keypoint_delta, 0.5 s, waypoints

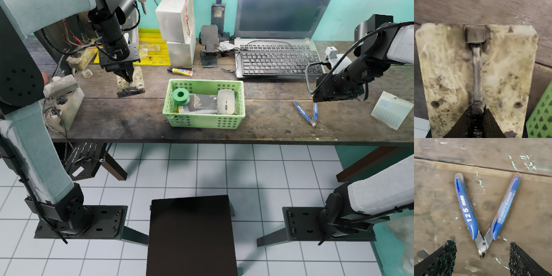R 351 456 418, -3 95 32, 100 0 9, 45. L -237 426 471, -4 100 7, 96 2 28, 9. Camera 551, 0 86 52, 100 0 0

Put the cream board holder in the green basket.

R500500500504500501495500500 L587467475497500495513500507
